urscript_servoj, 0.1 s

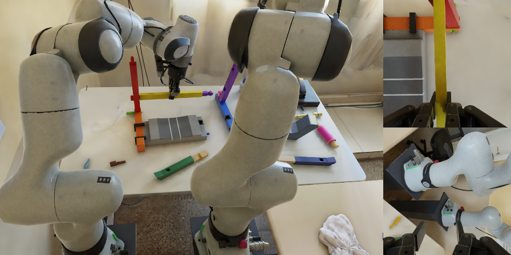R joints -3 8 -27 -107 11 53 104, 290 -317 368, -70 53 -48, -31 38 87, 49. L joints 1 37 -36 -96 33 119 -141, 585 -78 127, 1 16 -99, 100 6 2, 15. Camera -317 -1 922, 66 -13 -74, -12 -99 7
servoj([-0.0567, 0.1319, -0.4709, -1.8705, 0.1858, 0.9271, 1.8136]) # right
rq_move(111) # right
servoj([0.0192, 0.6445, -0.6264, -1.6813, 0.5709, 2.0841, -2.4661]) # left
rq_move(211) # left

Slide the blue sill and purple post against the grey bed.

rq_move(113) # right
servoj([0.0250, 0.6346, -0.6294, -1.6907, 0.5563, 2.0840, -2.4515]) # left
rq_move(255) # left
